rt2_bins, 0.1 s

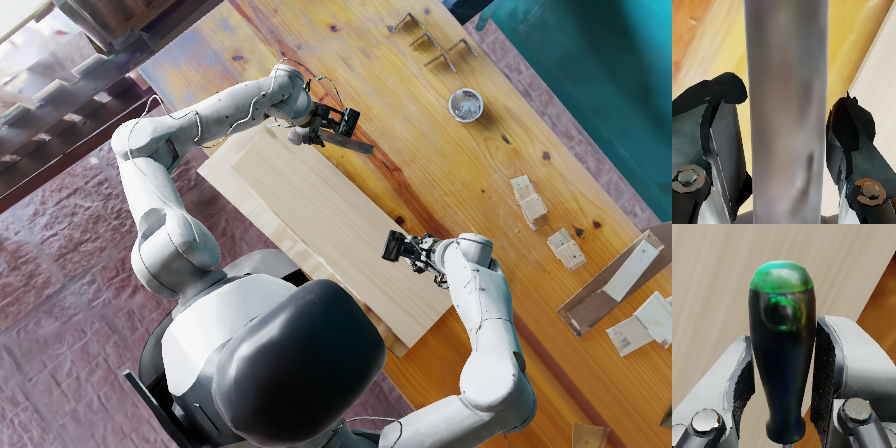R 381 -30 65, -23 35 -91, 84 54 0, 25. L 403 335 51, 19 -34 -92, -85 -52 2, 33. Camera 177 44 1456, 8 7 -99, 77 -63 2

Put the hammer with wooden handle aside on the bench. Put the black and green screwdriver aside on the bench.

0 137 130 128 129 128 119 255 138 128 127 128 128 128 255
